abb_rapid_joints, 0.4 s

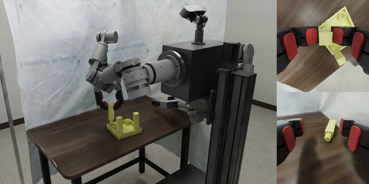R joints 74 -114 -118 -72 67 -52 -78, 465 -233 64, 89 -35 -31, -37 -93 -2, 106. L joints -152 -94 133 -79 -50 121 -14, 461 218 133, -4 -10 -99, -74 -67 9, 3. Camera -774 1028 784, 72 -60 -34, -64 -77 0
T_ROB_R: MoveAbsJ [73.7,-114.3,-118.0,-71.5,67.2,-52.5,-78.0], vmax, fine, tool0;
T_ROB_R: g_MoveTo 106.0;
T_ROB_L: MoveAbsJ [-152.5,-94.1,132.5,-78.7,-50.3,121.4,-13.6], vmax, fine, tool0;
T_ROB_L: g_MoveTo 2.9;

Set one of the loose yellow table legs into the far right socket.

T_ROB_R: g_MoveTo 105.8;
T_ROB_L: MoveAbsJ [-151.4,-93.5,132.5,-81.0,-50.4,121.6,-14.4], vmax, fine, tool0;
T_ROB_L: g_MoveTo 0.0;
